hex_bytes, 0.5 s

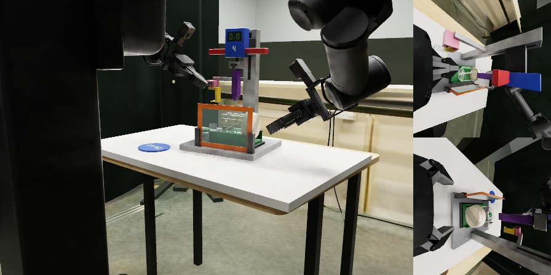R 187 187 991, -71 55 44, 53 1 85, 99. L -15 73 1189, 72 59 -36, -45 1 -89, 0. Camera 276, 0 21 98, 100 0 0

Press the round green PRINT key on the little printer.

8EB8E48688198727F71476157F79C17F67CD7CFFFF
